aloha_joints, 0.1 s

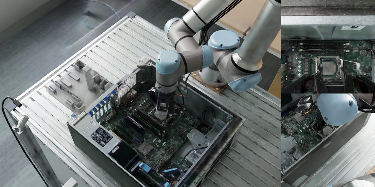R joints 62 -100 142 -131 -90 -26, 338 -29 60, 0 1 -100, 1 100 1, 46. Camera 923 356 1153, -44 -38 -81, -65 76 0
[1.082, -1.748, 2.479, -2.285, -1.574, -0.461, 0.56]

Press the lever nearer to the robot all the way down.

[1.169, -1.828, 2.424, -2.151, -1.571, -0.368, 0.56]
